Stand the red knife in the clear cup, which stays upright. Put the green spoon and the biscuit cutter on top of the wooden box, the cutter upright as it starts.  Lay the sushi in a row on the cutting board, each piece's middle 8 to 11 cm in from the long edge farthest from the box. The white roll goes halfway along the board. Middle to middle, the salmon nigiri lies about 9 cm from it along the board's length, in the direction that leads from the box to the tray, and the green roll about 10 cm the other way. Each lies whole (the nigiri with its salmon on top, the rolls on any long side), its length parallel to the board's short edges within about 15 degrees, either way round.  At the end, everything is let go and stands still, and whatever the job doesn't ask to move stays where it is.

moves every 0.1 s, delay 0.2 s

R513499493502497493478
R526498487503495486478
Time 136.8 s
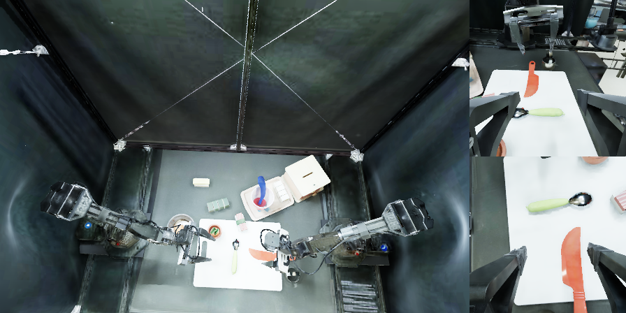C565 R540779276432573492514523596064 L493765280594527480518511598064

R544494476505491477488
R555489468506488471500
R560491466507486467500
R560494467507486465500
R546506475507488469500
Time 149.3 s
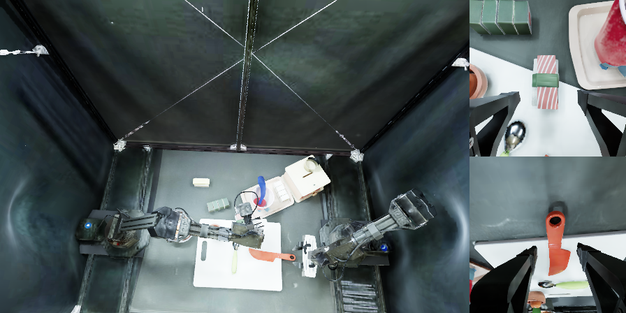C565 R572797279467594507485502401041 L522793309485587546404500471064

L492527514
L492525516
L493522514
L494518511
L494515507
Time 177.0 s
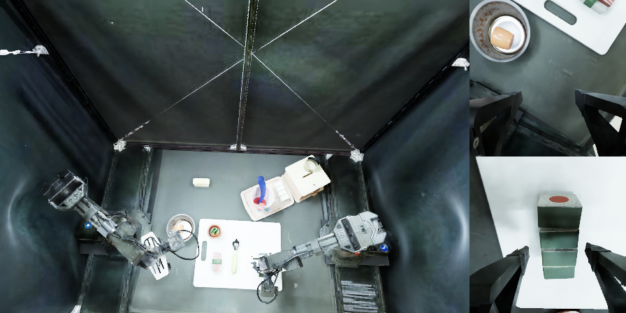C565 R544799272504600501400504504059 L447769275517598508456500590059

R446461509499504502491
R438483511499504501500
R444509510499504500500
R454523508499503501500
R470530505
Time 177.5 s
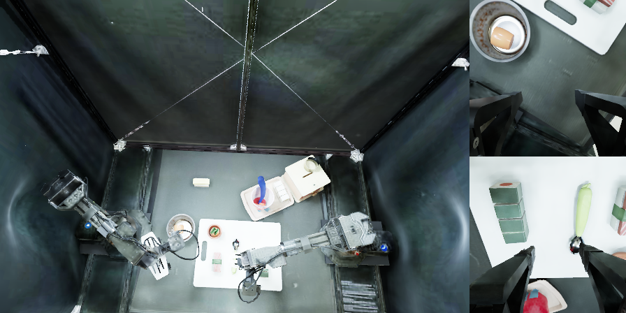C565 R524783273503600501400503507045 L447769275517598508456500590059

R482528503
R489519502
R494513503
R497506504
R498502504
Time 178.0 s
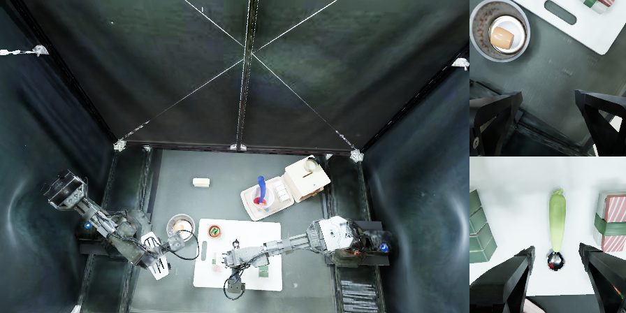C565 R515795274503600500400503509045 L447769275517598508456500590059

R498499503
R498499503
R498498503
R499498502
R499498501
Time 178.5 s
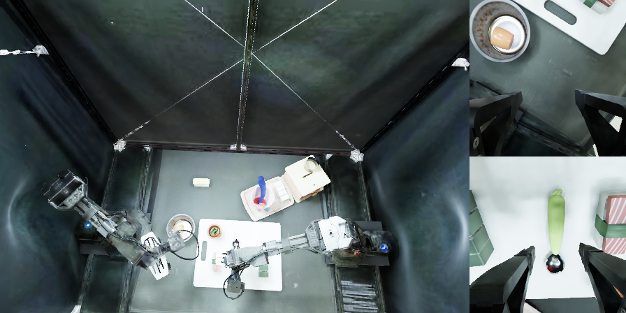C565 R515797275502600500400502509045 L447769275517598508456500590059

hold
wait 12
R499509499
R499519499
R500528498
R503534499
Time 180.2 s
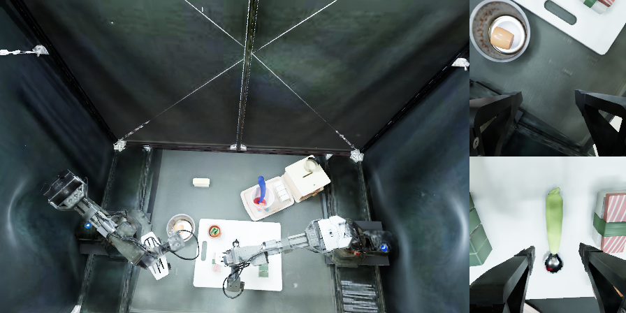C565 R514797275501600499400501510045 L447769275517598508456500590059

R505529499
R505522499
R505514499
R505511499
R505508499
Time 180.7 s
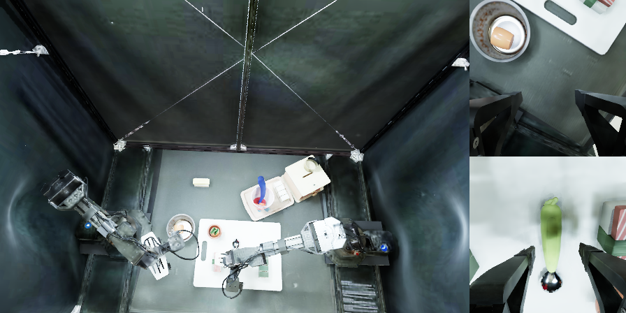C565 R513805275500600499400500509045 L447769275517598508456500590059

R506508500501501497500
R505508500
R505508500
R504505500
R503503500
R502502500
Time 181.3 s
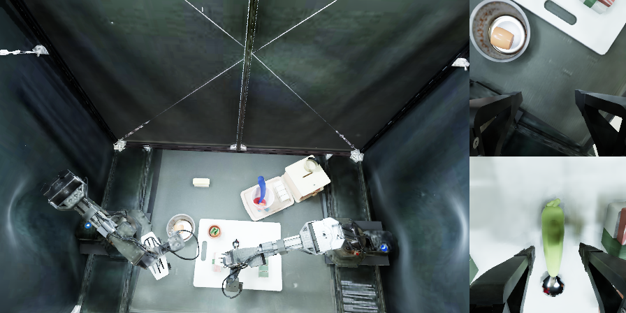C565 R514807275501600500401502510045 L447769275517598508456500590059

hold
hold
hold
R501500499500499500462
R500500499500499500462
R500500499500500500476
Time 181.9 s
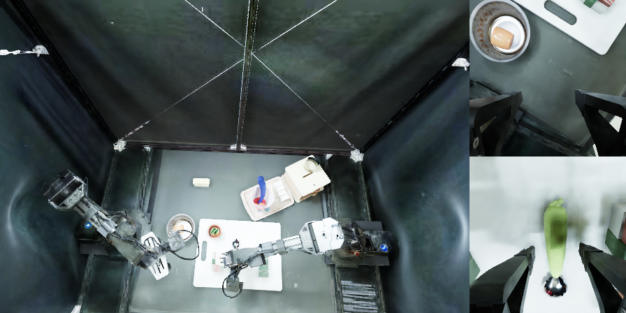C565 R514808275503600500401503510039 L447769275517598508456500590059

R499500499500500501489
R499500499500500501489
R500500500500500500489
R502489502
R505479503
R521463514500502501490
R534450525500505502490
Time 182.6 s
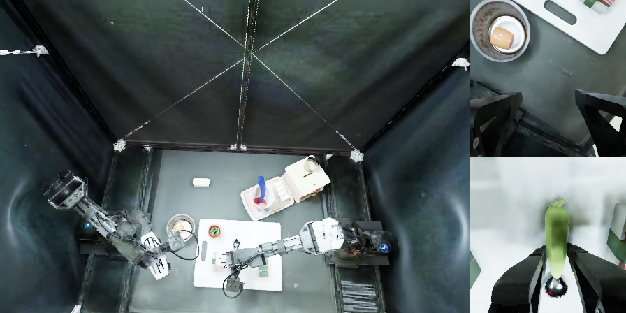C565 R515807275504600500401504510019 L447769275517598508456500590059

R541445535499512502490
R545448541499517502490
R547454545500520501490
R549458546500521501490
R550466548500521501490
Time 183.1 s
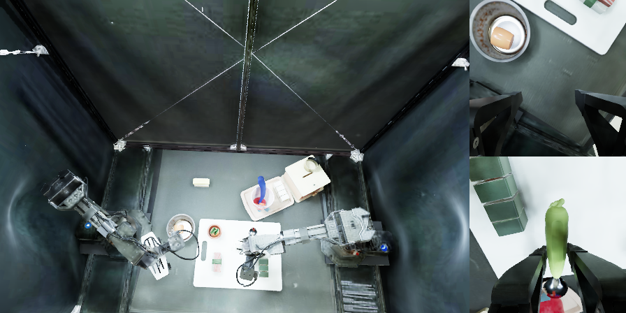C565 R531789286503600500403503524019 L447769275517598508456500590059

R550470551500521501490
R550477553500520501490
R550481555499521500490
R550484555499520500490
R550485556499520500490
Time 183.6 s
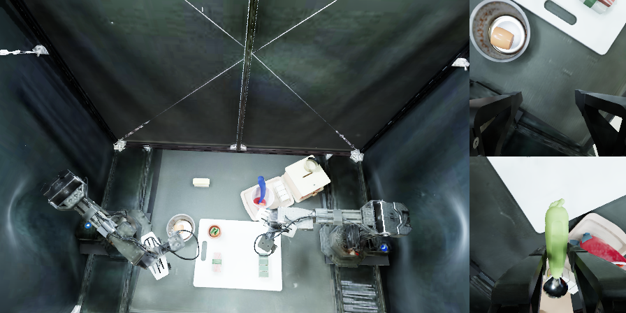C565 R554775307502600500414502552019 L447769275517598508456500590059

R550487555500520500490
R550489555500520500490
R548495552499520499490
R545500549499519499490
R540508543499518499490
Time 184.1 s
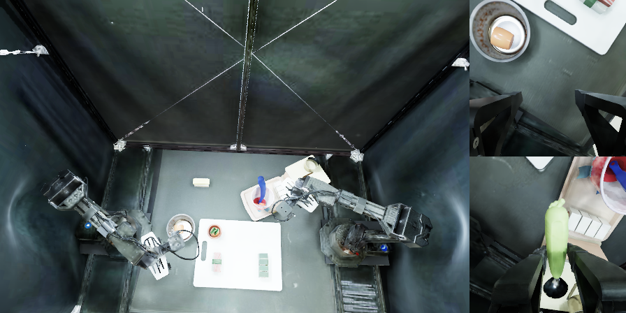C565 R576769331501600499434501575019 L447769275517598508456500590059

R535513538499516500490
R529517532499511500490
R524520527499508500490
R516521518499504500490
R510522511
